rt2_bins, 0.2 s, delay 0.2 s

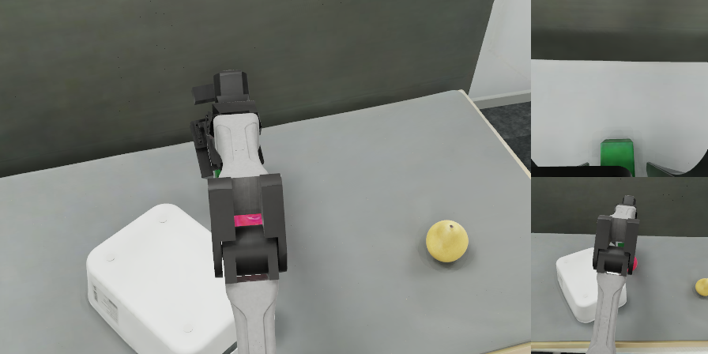R 501 -275 51, 55 -19 -81, -33 -95 -1, 63. Camera -241 175 961, 56 -40 -73, -59 -81 0

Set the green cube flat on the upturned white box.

0 129 127 125 128 128 129 41
